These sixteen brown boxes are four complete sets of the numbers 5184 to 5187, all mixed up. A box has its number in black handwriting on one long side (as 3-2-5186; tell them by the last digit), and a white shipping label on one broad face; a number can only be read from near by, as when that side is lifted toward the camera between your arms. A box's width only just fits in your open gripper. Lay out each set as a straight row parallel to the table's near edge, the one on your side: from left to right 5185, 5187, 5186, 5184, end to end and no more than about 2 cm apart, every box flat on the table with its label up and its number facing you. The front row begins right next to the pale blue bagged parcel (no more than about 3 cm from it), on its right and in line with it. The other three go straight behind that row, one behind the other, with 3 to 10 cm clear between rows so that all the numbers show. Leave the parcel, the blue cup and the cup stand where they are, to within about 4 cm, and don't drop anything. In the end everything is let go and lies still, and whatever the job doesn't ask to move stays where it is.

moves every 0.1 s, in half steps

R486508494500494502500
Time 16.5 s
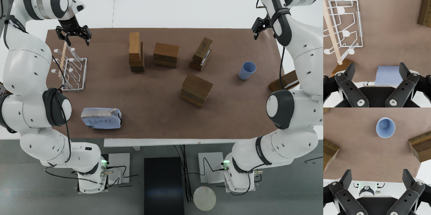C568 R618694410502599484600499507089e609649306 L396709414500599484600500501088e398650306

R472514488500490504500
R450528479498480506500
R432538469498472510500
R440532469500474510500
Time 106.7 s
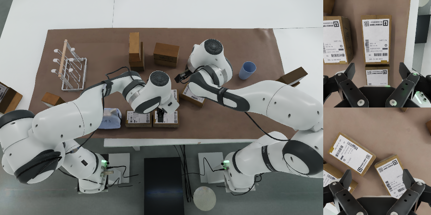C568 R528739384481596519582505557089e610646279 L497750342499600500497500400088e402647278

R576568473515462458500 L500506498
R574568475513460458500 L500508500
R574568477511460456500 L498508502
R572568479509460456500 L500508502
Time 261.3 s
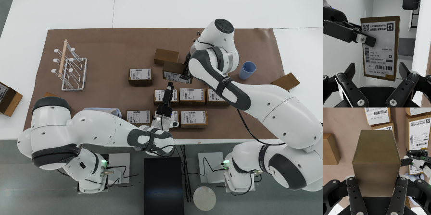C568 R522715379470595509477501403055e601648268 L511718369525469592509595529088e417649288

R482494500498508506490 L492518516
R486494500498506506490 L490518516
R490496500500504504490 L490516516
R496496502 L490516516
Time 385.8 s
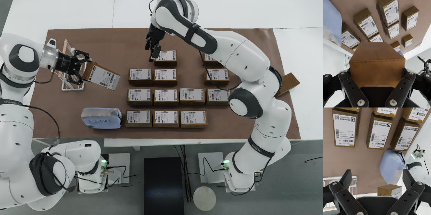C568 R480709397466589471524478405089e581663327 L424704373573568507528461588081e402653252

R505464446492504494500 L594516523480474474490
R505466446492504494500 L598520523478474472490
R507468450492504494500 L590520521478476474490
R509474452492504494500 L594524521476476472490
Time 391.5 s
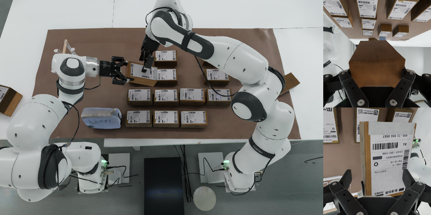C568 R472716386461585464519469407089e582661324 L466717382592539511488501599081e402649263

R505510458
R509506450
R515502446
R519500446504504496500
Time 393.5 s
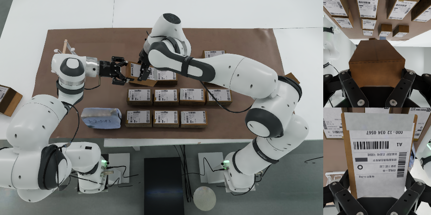C568 R468720381455589489508491401089e587652309 L466717382591539511488500599081e402649262

R526504500508506492500
R526506498508506490500
R526506498508506490500
R526506498508506490500
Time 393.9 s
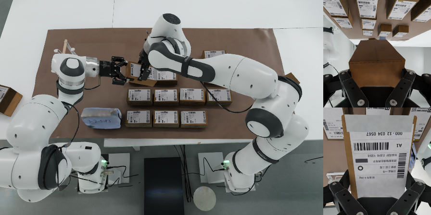C568 R468721381456589490507492401089e587652308 L466717382591539511488500599081e402649262

R524504496506504492500
R518500496506504496500
R512498498
R508498500
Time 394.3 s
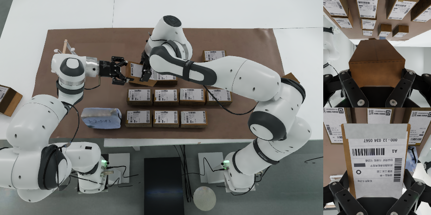C568 R471721381458591494505495400089e588651306 L466717382591539511488500599080e402649262

R504500500
hold
hold
R496502500
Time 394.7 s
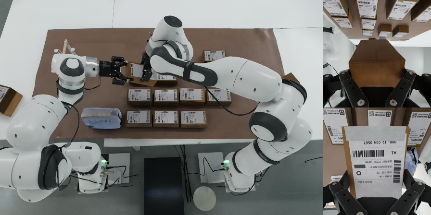C568 R472721381458591494505496400089e589651305 L466717382591539511488500599080e402649262

R496502500
R496502500
R496502500
R496500500
R496500500
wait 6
R496502500498498500460
R496502500498498500460
R496502502498498500460
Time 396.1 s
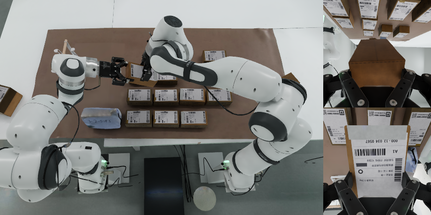C568 R472721381459591494505496400079e589651305 L466718381591539510488501599080e402649262

R494502500498498500460 L500494506
R494502500498498500460 L500494506
R496502500498498500460 L500494506
R496502500 L500494504
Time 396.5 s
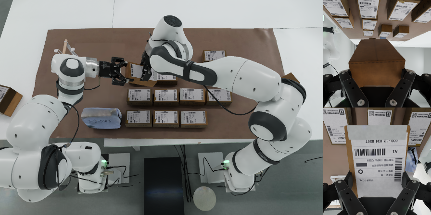C568 R471721381459591494505495400079e588651306 L465717381591539511488501599080e402649262

L502494504
L504496504
L504496502
L504496502
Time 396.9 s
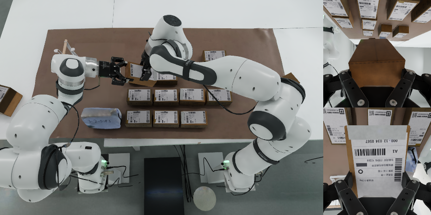C568 R471721381459591493506495400079e588651306 L465717381591539511488501599080e402649262

L504496502
L504494502502500500514
L504496502502500500508
R500502496 L496492500502500500508
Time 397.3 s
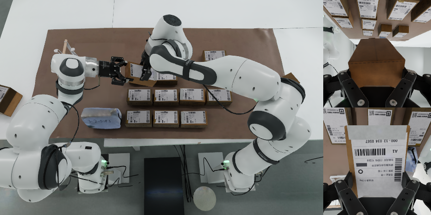C568 R471721381459591493506495400079e588651306 L465717382592539511488501599085e402649262

R500502496 L486490500502500500506
R504490498 L466494494
R508478498 L448494493
R518474500504496500490 L418498489504502506500
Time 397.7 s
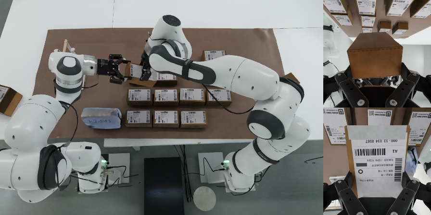C568 R471721381459591492506494400079e588651307 L463713382592538511489499599088e402650262

R530474504506492500490 L398504487506504510500
R532476504506492498490 L408512489506504510500
R546482507510484498490 L404520489510506512500
R554482515514480498490 L406530485514510514500
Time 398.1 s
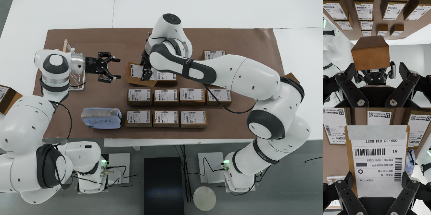C568 R472721381460591491510495401079e588651307 L450711382591540512490493599088e401650260

R560484519516478498490 L406534481514514516500
R566490521518476498490 L400538481516516518500
R570498521518474496490 L398540483518516518500
R574504521520472496490 L396544487518518518500
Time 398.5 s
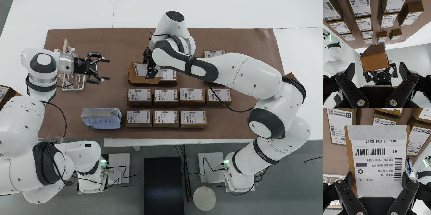C568 R477722384461592490522499403079e589651307 L436712381588547512497482598088e401650260

R568504515518476496490 L418542489512516514500
R570508515520476494490 L418544491512518514500
R572510515520474494490 L414548491512520516500
R576512515522470492490 L402552493514522518500
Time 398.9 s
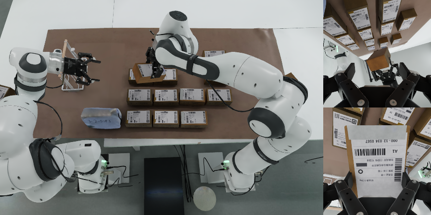C568 R482725386464593490535504406079e590651307 L425714381585552512504472596088e400649262

R570506513520476494490 L416548493510518514500
R572506515520476494490 L414546493510520512500
R574508515520474494490 L410548493510522514500
R580510517520470494490 L400550491512524516500
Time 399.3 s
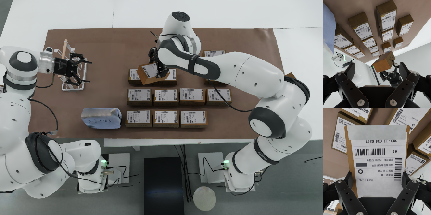C568 R487728389467594491547508412079e590651307 L412716381581557511514463592088e399649265

R572506515518476494490 L416546493508520512500
R574506515518476494490 L414546491508520512500
R574504515518474494490 L412548491508522514500
R580506515520470492490 L402548489510524516500
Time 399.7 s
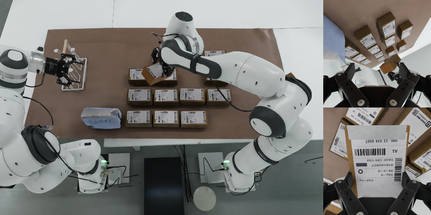C568 R493732391470595491558511419079e591651307 L400719381578562510523457587088e397648269

R572502513518474494490 L416544489506522512500
R574502513518474494490 L414544489506522512500
R576500513518472494490 L410548487508524514500
R580502515518470492490 L400550487510526516500
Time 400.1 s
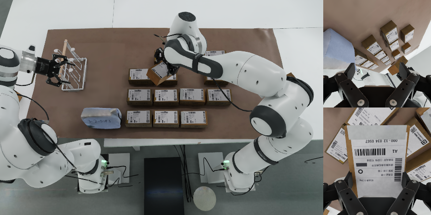C568 R499734394472596492568514428079e592651307 L388721381574567509533452581088e395647274

R574498511516474494490 L416546487506522512500
R574498511516474494490 L414546487504524512500
R576500513516472494490 L410546487506526512500
R580502515518468492490 L400548485508528514500
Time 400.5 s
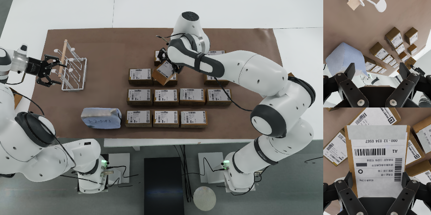C568 R505737396475597492577515439079e593650307 L376723381570571508544448573088e393647278

R572498511516474492490 L416546485504524510500
R574498511514474494490 L414546485502524510500
R574498511514472494490 L410548485504526512500
R580500513516468492490 L400548485506528514500
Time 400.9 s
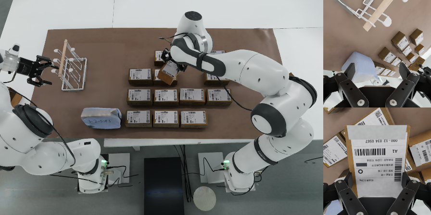C568 R511739399478597493585516450079e594650308 L364726381566575507554446565088e391647284

R574498509514474492490 L416546483502526510500
R574498509514474494490 L414546483502526510500
R574498509514472494490 L410546483502528512500
R580498513516468492490 L398548483504530514500
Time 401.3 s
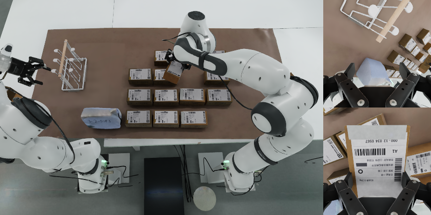C568 R517741401481598493591515462079e594650308 L352728381561579506564446555088e388647290

R572496509514474494490 L414544483500526510500
R572496509514472494490 L412546481500526510500
R572498509514470494490 L410548481500528510500
R578500513514468492490 L400548481502530512500
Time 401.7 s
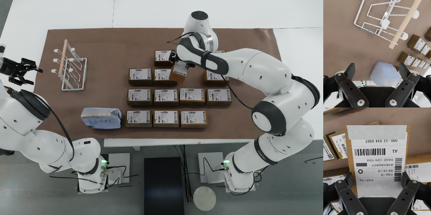C568 R523743404484599494596514476079e595650308 L340730381556583505572448545088e385648296

R570496509514474494490 L416546481500526510500
R568498509512472494490 L412546479500528510500
R568502509512470492490 L408546479500530510500
R572504513514466492490 L400548479500532512500
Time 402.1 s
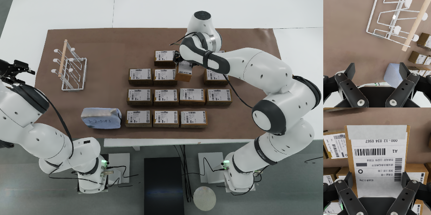C568 R529745406487599494599512490079e596650309 L328732381551586504580451534088e382650302

R564502509512472494490 L414546479498526508500
R550498505514454498490 L412548479496528508500
R538492504516434500490 L408548479498530510500
R530488502518416502490 L398548479498532510500
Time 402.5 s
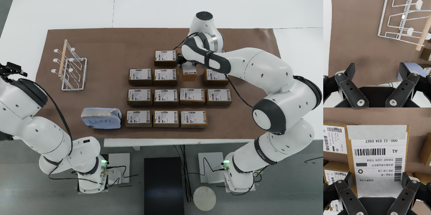C568 R533747406489599494598512515079e596650309 L316734381546589503586455522088e378653308

R528488504518428500490 L414546479496526508500
R528488504518426502490 L410548477496528508500
R528486504520420502490 L408548477496530510500
R526486504520410502490 L398548477496532510500
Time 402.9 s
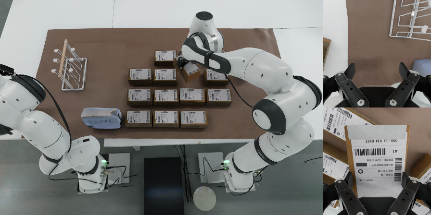C568 R533747406489599493584513552079e596650309 L303736381541591502591459510088e374656314

R526486504518426502490 L414546477496528508500
R526488502518424502490 L410548477496528508500
R526488502520420502490 L406550477494530508500
R526488502520410504490 L396552477496532510500
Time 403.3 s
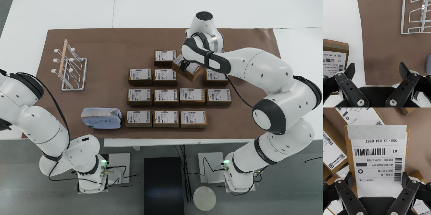C568 R533747407489599493556511582079e596650309 L291738381535594500594465498088e369660318

R526488502518428502490 L412550479494528508500
R536500506516442500490 L410554479494528508500
R548512511516454496490 L408558481494530508500
R554520513516460494490 L408558481494530508500
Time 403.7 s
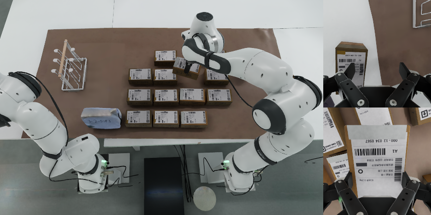C568 R535749407491599494529509595079e596650309 L280741381530595499594470486088e363665322

R554532515514462494490 L414566481494526508500
R548536513514466494490 L424568481494524506500
R542536515512468494490 L436570481492520506500
R536526514512476496490 L452560481492516504500
